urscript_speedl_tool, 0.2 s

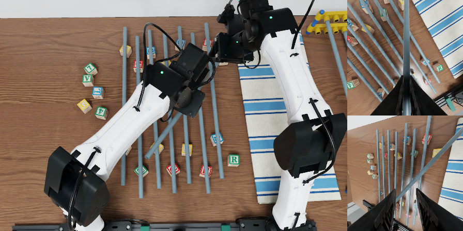R 119 711 442, -43 88 22, 90 40 16, 40. L 36 735 316, 22 95 24, 86 -7 -50, 12. Camera 925, 0 94 35, 100 0 0

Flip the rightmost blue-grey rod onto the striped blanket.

speedl(in_tool([-0.047, 0.009, -0.045, 0.02, 0.12, -0.66]), a=5) # right
rq_move(153) # right
speedl(in_tool([-0.020, -0.058, 0.024, -0.20, 0.21, 0.67]), a=5) # left
rq_move(255) # left
